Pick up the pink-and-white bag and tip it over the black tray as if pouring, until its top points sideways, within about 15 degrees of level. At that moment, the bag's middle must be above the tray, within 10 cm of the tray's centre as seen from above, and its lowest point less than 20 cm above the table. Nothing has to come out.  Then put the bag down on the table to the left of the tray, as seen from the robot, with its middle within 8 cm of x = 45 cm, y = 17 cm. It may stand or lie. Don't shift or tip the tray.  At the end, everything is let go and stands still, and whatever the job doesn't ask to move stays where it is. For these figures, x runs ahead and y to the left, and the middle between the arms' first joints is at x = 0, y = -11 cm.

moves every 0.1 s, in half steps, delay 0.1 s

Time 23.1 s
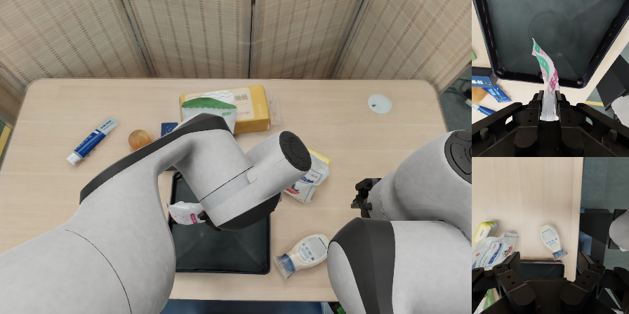C567 R559647277503600498500498400085e556559160 L481677294450586493514500401016e448555221

L401484526504502465490
L414488519505502463490
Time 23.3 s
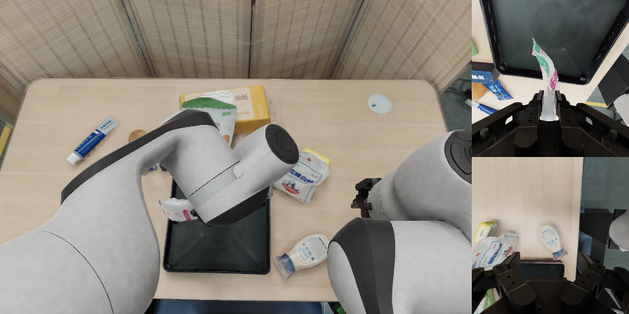C567 R559647277503600498500498400085e556559160 L475676297454589494514500401016e445554219

L417490511505502455490
L425490505505502449490
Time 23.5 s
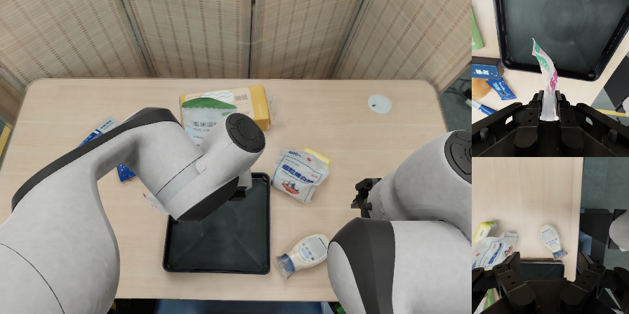C567 R559647277503600498500498400085e556559160 L468674300462592495514501401016e441553215

L427494506507502442490
L422494510508502441490
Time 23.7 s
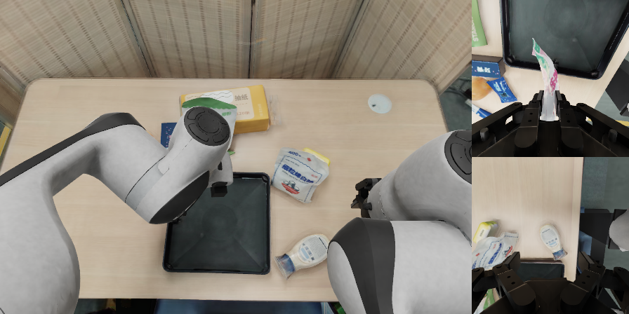C567 R559647277503600498500498400085e556559160 L463674301474596496513499401016e437552210

L424496512509500439490
L428498513511500441490
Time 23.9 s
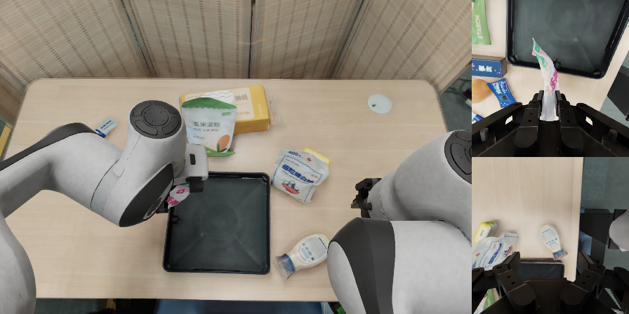C567 R559647277503600498500498400085e556559160 L456673302488599497513498401016e433551206

L434500513511500441490
L438502515512500442490
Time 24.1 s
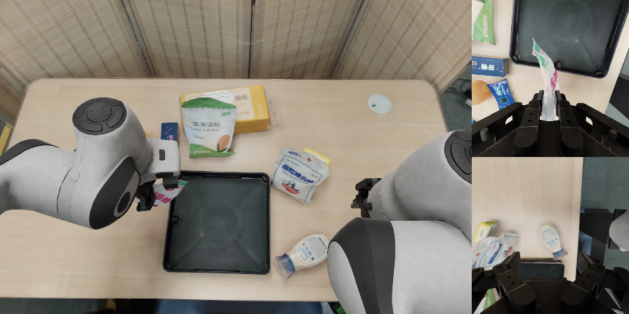C567 R559647277503600498500498400085e556559160 L451673303503600498513498401016e429551204

L442506516514500443490
L445506519514498443490
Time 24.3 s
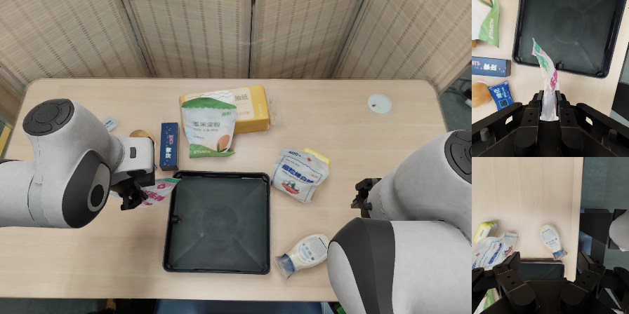C567 R559647277503600498500498400085e556559160 L446674304517598499512497401016e427551203

L451510519515498445490
L455512520514498446490
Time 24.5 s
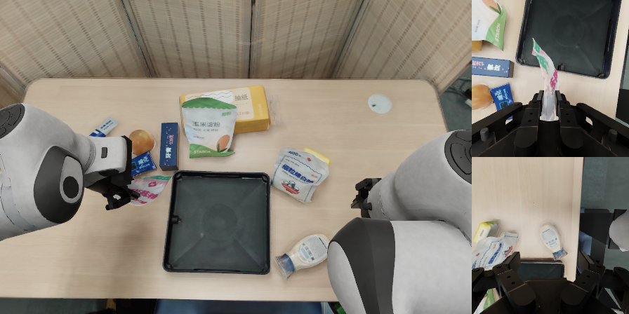C567 R559647277503600498500498400085e556559160 L441673305535593504513499401016e424552203

L461520520511498446490
L461526523508498449490
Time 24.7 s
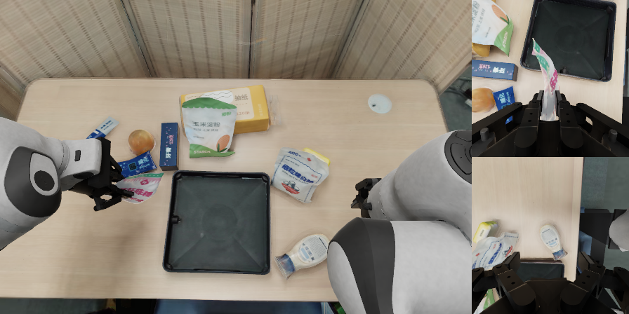C567 R559647277503600498500498400085e556559160 L439674305546589506513500401016e422552204

L459532530507500450490
L455538537508500452490
